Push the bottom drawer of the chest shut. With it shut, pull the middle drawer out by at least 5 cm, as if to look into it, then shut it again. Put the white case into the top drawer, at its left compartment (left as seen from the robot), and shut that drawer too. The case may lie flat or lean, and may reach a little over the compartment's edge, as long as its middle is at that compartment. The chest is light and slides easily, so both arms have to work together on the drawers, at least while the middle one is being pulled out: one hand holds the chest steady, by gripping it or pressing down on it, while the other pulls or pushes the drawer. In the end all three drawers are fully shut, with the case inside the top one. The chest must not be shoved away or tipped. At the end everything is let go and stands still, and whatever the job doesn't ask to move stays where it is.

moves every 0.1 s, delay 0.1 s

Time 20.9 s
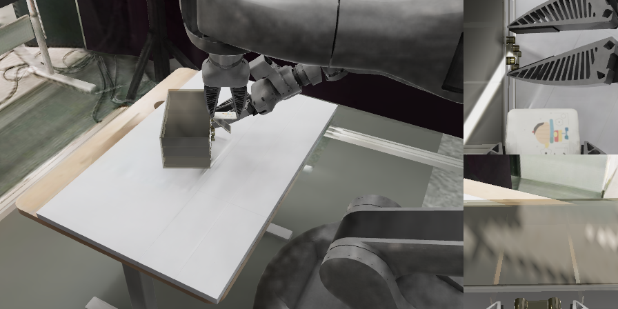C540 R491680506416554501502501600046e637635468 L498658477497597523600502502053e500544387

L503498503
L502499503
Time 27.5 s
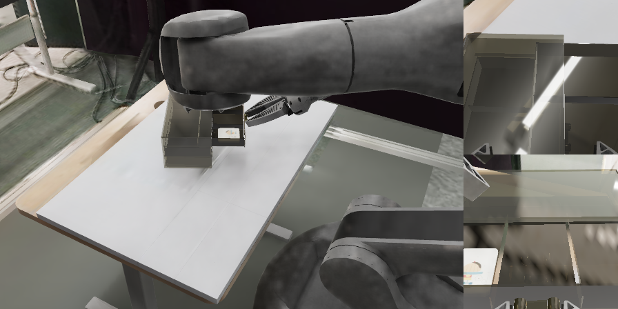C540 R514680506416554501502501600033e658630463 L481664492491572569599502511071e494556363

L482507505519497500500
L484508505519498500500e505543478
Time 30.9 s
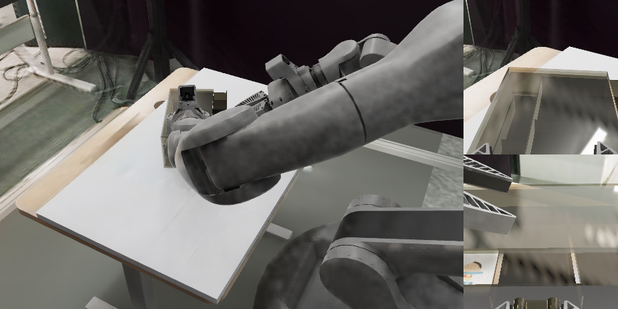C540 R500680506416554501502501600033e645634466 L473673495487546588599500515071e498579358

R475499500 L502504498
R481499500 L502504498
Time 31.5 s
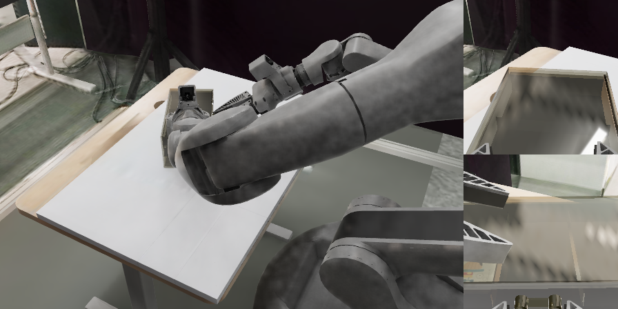C540 R492681506416555501502502600045e638635468 L473673495487546588599500515071e498579358

R497495501 L502504498
R496495500 L502504498
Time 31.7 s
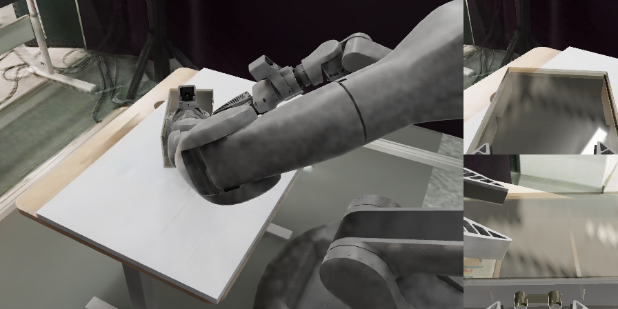C540 R492681506416555501502502600046e637635468 L473673495487546588599500515071e498579358

R497496500 L502504498
R498497501 L502504498
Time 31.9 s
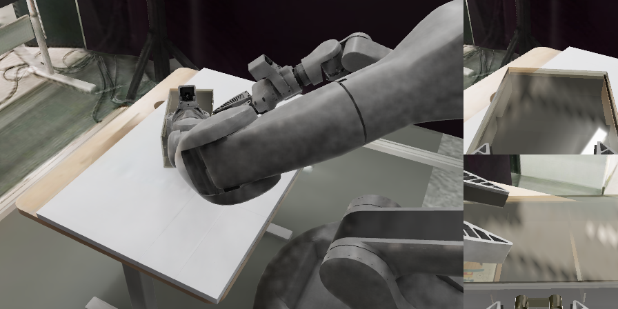C540 R492681506416555501502502600046e637635468 L473673495487546588599500515071e498579358

R508498501 L502491497
R517498501 L502478495
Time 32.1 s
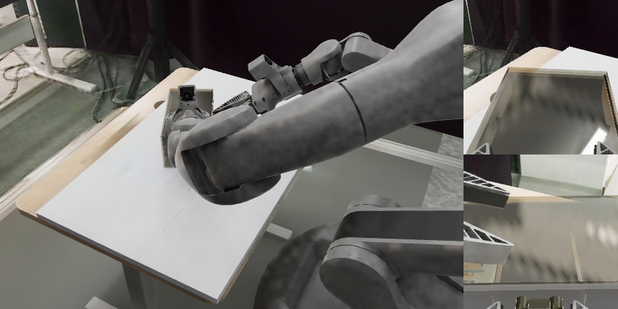C540 R492680506416554501502502600046e638635468 L474673495488547588599499514071e497577357

R525502500500500500523 L500475483499499500500
R527504498500500500523 L499480471497499500500
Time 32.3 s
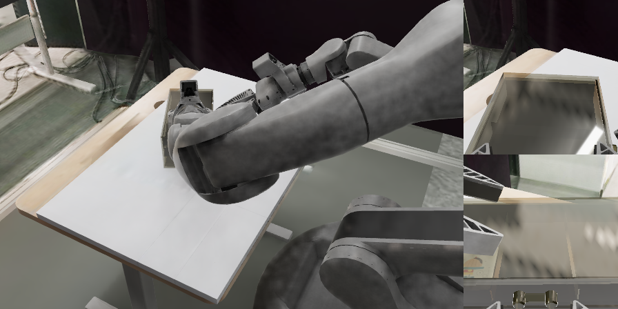C540 R498680507416554502503501600061e643634467 L475667491488548587599500514071e497573352

R526504497500500500513 L499486467496499500500
R528505497 L498485467497499500500e504485465
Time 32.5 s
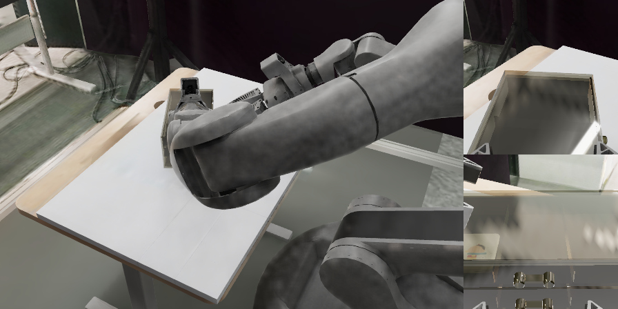C540 R502680507415553502503500600068e647633466 L475665486488550586599500514071e497570347

R531505497 L500487465497499500500e507487464
R530505497 L501491465496500500500
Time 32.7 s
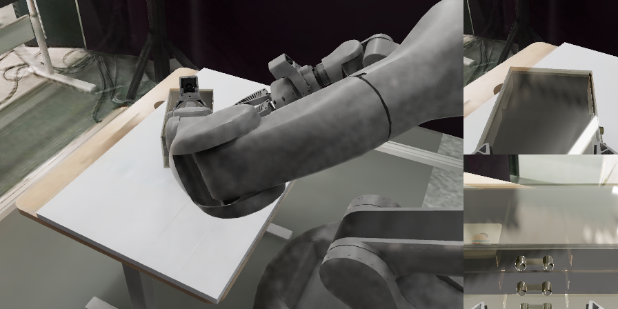C540 R507680507415553502503500600068e652632464 L476662479488552585599500515071e498567340

R521505497 L500493477
R517504497 L499493482
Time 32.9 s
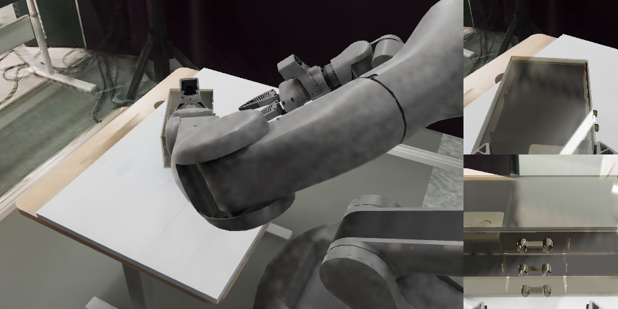C540 R512681507416553502503501600068e655631463 L476661474488553584599500515071e499565336

R517502498 L501494482498500500500
R516503498 L501494483
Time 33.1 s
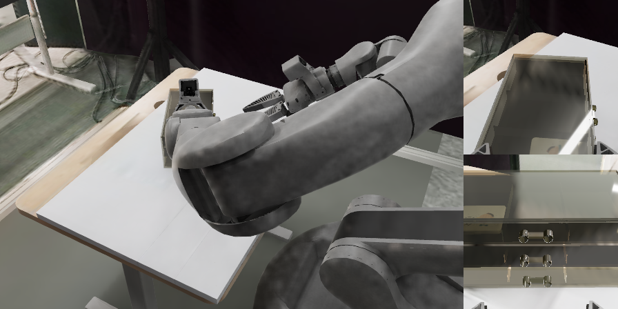C540 R514681507415553502503500600068e658630463 L476660470488555583599500515071e500564333

R513503498 L500494487
R511502499 L501496489499500500500
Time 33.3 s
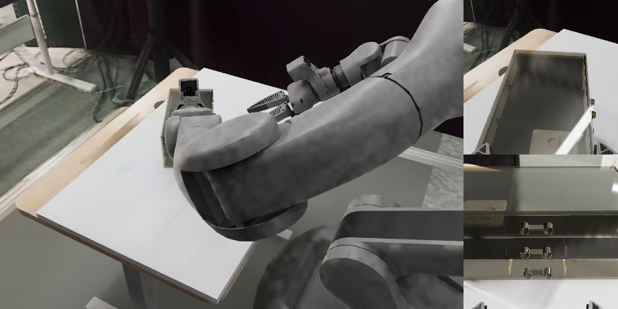C540 R517681506416554502503501600068e660629462 L477659468488555583599499515071e501562330

R509501499 L500497491
R507501499 L500497493
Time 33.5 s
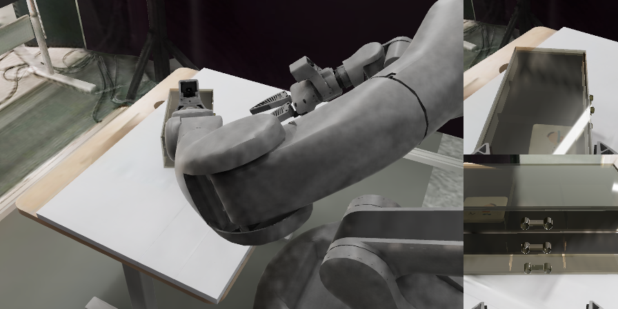C540 R518681507416554502503501600068e661629461 L477659466488556582599499515071e502562329

R507501499 L501498494
R507501499 L501497494499500500500
